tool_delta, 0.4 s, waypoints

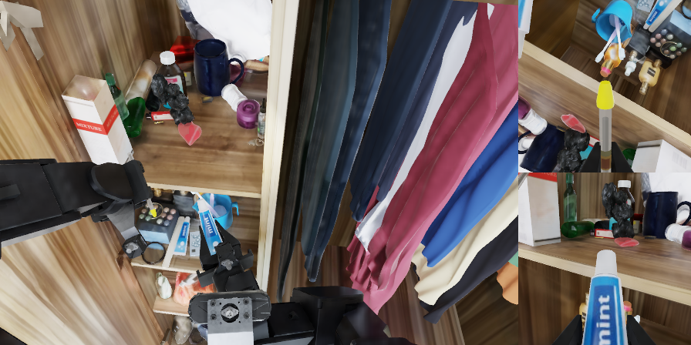R -76 593 379, -41 -15 90, 91 -5 41, 28. L -191 514 404, 20 77 60, -89 40 -22, 6. Camera 983, 2 75 66, 100 -3 0

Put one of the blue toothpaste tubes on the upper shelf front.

R540527561500489502490 L501500499500500500496
